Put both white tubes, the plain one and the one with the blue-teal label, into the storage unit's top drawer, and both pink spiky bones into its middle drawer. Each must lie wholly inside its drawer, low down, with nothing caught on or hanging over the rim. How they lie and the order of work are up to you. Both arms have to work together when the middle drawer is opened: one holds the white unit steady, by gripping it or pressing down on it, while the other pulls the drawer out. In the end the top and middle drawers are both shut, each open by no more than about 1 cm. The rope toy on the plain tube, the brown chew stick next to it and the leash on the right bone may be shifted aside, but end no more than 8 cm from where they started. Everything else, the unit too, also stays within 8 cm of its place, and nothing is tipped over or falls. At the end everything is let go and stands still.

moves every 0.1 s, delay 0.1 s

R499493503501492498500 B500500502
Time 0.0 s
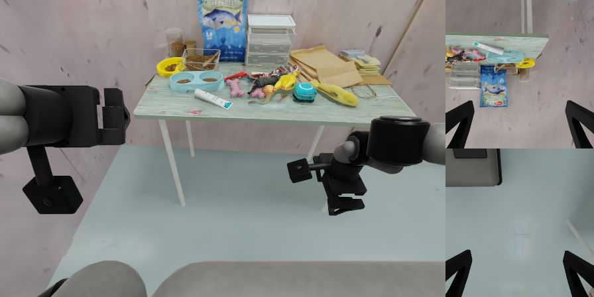C545 R562615323501600500502500600089e616527270 L453551318499562578400500498089e418563224

R500485506503485496500
R500478510504478495500
R501475512504475494500
R503473511504475493500e494471488
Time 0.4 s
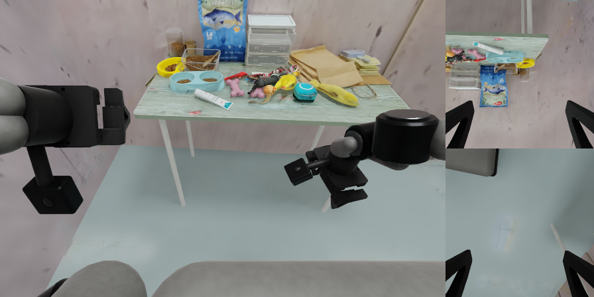C545 R560609325506600504476497597089e615522269 L453551318499562578400500498089e418563224

R503473511505475493500e494472487
R502471515506475494500
R502471515506475494500
R505474512505476493500
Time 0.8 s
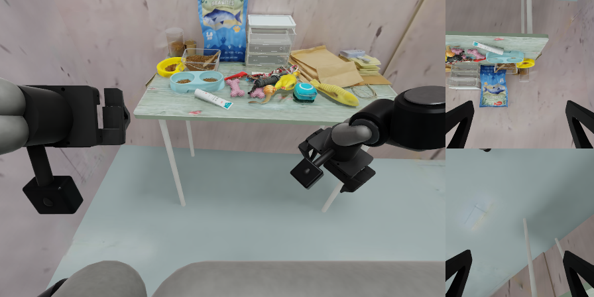C545 R559599329510599513440496580089e614513264 L453551318499562578400500498089e418563224

R504474513505475493500
R503474512505475493500
R504474512505476493500e494484491
R503473512505475494500e494485493
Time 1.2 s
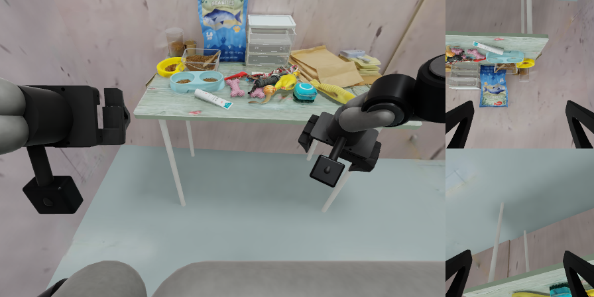C545 R559589333512596523414498551089e613508261 L453551318499562578400500498089e418563224

R500471515506474494500
R497472513505474495500
R499474512504475495500
R498473513505474495500
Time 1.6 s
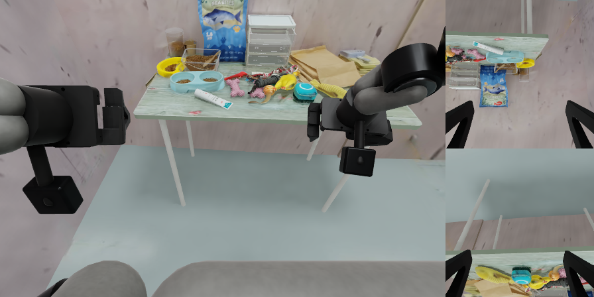C545 R559579337510594533401505516089e611504259 L453551318499562578400500498089e418563224

R497474512505474495500
R498479510504478495500
R499482509503482496500
R499490504501490498500
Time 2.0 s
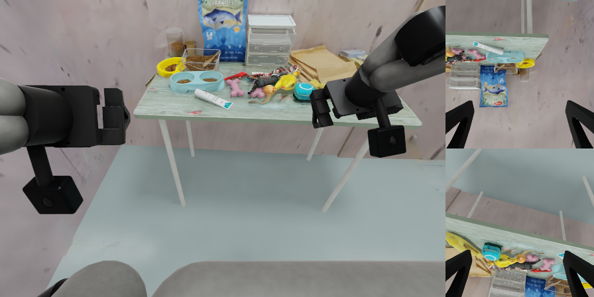C545 R558570341504591541402512482089e611502260 L453551318499562578400500498089e418563224

R500496502
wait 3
Le500500500
L501500502500500499500e499500502
L502500505500500498500e498500505
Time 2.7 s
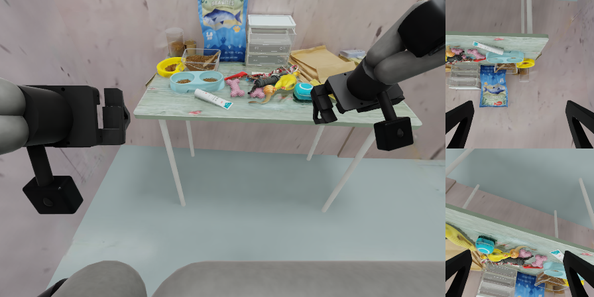C545 R558568342503591542404514476089e610502261 L453551318499562578400500498089e417563224

L503499507499501496500e497499508
L504497509500501496500e496498510
L506497512500501495500e495497512
L507496514499501494500e494497515
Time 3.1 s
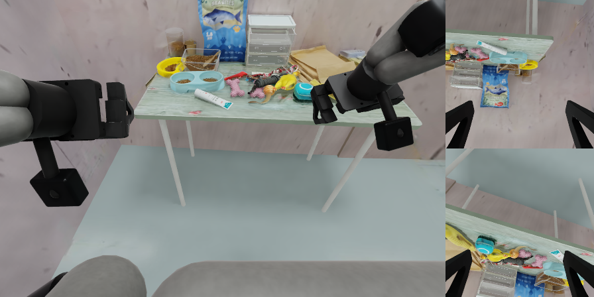C545 R558568342503591542404514476089e610502261 L454551321503563577400506499089e416563227

L509496515498502494500e493495517
L510495516499502494500e493494518
L511495517498502493500e493494519
L512494518498501493500e493492521
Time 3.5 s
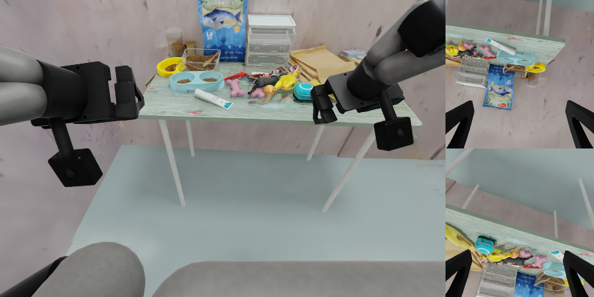C545 R558568342502591542404514476089e610502261 L458551327511565575401516501089e414561233

L513493518498501493500e493490521
L514493519497501494500e493488522
L515494519496501494500e493486523
L516493518496501494500e494484523
